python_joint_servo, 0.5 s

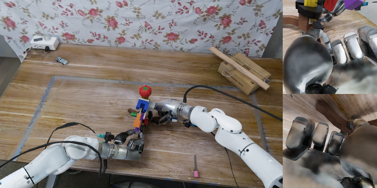R joints -28 -47 -51 -84 -19 14 17, 535 -51 34, -20 68 -70, -96 -28 0, 12, tips 34 -148 240, 32 -169 241, 29 -143 144, 51 -138 138, 63 -148 117. L joints 50 48 43 -108 -172 3 38, 458 -5 55, 87 -49 -5, -46 -78 -42, 0, tips -35 164 222, -36 171 222, -14 157 133, 6 159 130, 23 168 117. Camera 36 -36 891, 60 4 -80, 6 -100 0
right.servo_j([-0.492, -0.814, -0.882, -1.469, -0.332, 0.250, 0.293])
right.gripper.move(0.012)
right.move_thumb(0.034, -0.148, 0.240)
right.move_index(0.032, -0.169, 0.241)
right.move_middle(0.029, -0.143, 0.144)
right.move_ring(0.051, -0.138, 0.138)
right.move_little(0.063, -0.148, 0.117)
left.servo_j([0.871, 0.831, 0.752, -1.887, -2.995, 0.044, 0.663])
left.gripper.move(0.000)
left.move_thumb(-0.035, 0.164, 0.222)
left.move_index(-0.036, 0.171, 0.222)
left.move_middle(-0.014, 0.157, 0.133)
left.move_ring(0.006, 0.159, 0.130)
left.move_little(0.023, 0.168, 0.117)

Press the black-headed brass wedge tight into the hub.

right.servo_j([-0.491, -0.814, -0.883, -1.466, -0.331, 0.253, 0.296])
right.gripper.move(0.000)
left.servo_j([0.916, 0.747, 0.657, -1.861, -2.938, 0.054, 0.744])
